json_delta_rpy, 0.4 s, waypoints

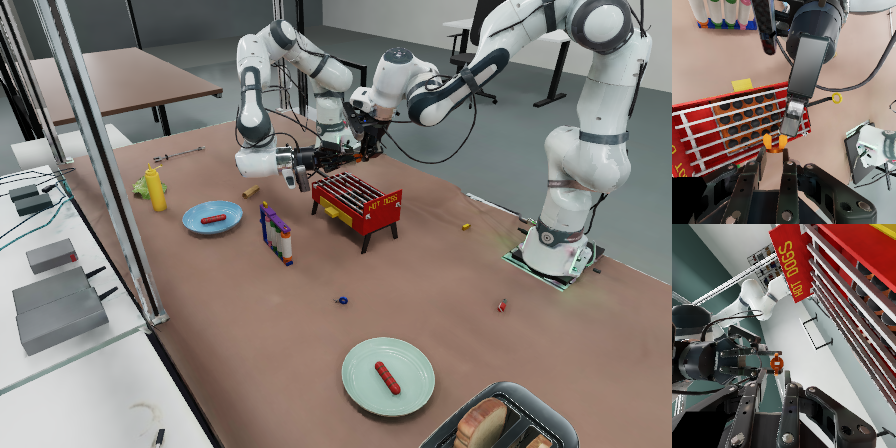R 316 -23 256, -80 60 9, -33 -32 -89, 24. L 285 14 261, -8 -40 -91, -27 -87 41, 20. Camera 1126 908 806, -53 -65 -55, -78 63 0

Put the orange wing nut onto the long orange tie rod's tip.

{"right": {"position": {"x": -5.2, "y": 3.6, "z": 0.1}, "grip": 0.28}, "left": {"position": {"x": 0.0, "y": -0.1, "z": -0.1}, "grip": 0.00}}
